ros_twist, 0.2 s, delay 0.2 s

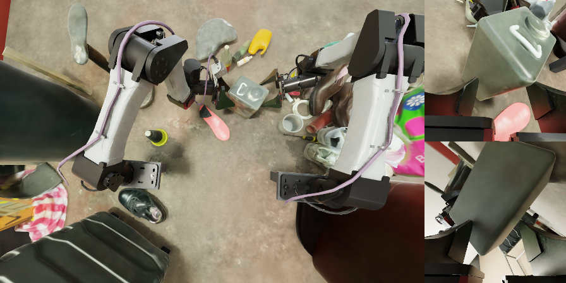R 352 -166 131, -10 88 -47, -70 -40 -59, 87. L 337 -33 135, 10 -97 -22, -90 -19 40, 86. Camera 67 5 741, 11 5 -99, 7 -100 -4

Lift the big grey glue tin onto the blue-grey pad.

right_twist: {linear: {x: 0.004, y: 0.002, z: 0.001}, angular: {x: 0.00, y: 0.02, z: 0.01}}
right_gripper: {position: 0.087}
left_twist: {linear: {x: 0.003, y: 0.000, z: -0.001}, angular: {x: 0.01, y: -0.03, z: -0.02}}
left_gripper: {position: 0.087}
